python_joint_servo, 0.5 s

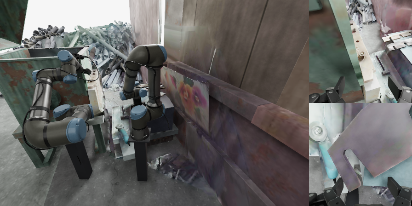R joints -55 -91 -148 -33 87 14, 337 -227 -9, 4 -6 -100, 35 -93 7, 88. L joints -69 -18 -134 -66 83 13, 259 198 406, 80 15 -59, 11 -99 -10, 87. Camera -829 -426 742, 88 3 -48, 4 -100 0
right.servo_j([-0.965, -1.582, -2.577, -0.569, 1.521, 0.241])
right.gripper.move(0.088)
left.servo_j([-1.210, -0.316, -2.331, -1.146, 1.450, 0.230])
left.gripper.move(0.087)

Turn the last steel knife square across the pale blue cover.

right.servo_j([-0.954, -1.618, -2.553, -0.559, 1.522, 0.283])
right.gripper.move(0.087)
